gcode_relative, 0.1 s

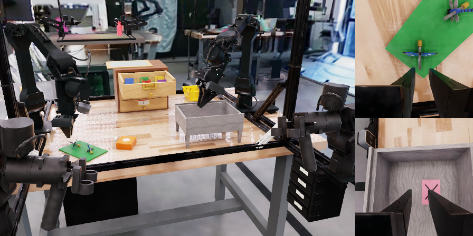R -218 -158 136, -11 47 -87, 99 -5 -15, 18. L -188 317 60, 1 3 -100, -99 17 0, 17. Camera -1255 228 503, 90 -26 -36, -27 -96 0

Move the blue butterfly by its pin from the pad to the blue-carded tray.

T1 G91 G1 X0.0 Y0.0 Z0.0 A0.0 B0.0 C0.0 S18.3
T2 G91 G1 X-0.5 Y0.4 Z-5.1 A-0.1 B0.1 C0.0 S17.7
